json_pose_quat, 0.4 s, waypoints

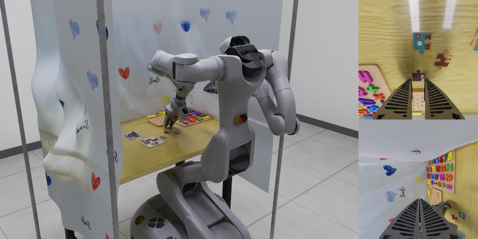R 427 -255 257, 93 -1 -37, -37 3 -93, 0. L 608 -125 18, 50 -3 -86, 6 100 0, 30. Camera -1018 1156 810, 72 -60 -34, -64 -77 0
{"right": {"position": [0.427, -0.255, 0.257], "rotation": [0.402, -0.575, 0.593, -0.395], "gripper": 0.000}, "left": {"position": [0.608, -0.125, 0.018], "rotation": [0.261, 0.029, 0.965, -0.008], "gripper": 0.030}}

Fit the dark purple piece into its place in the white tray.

{"left": {"gripper": 0.019}}
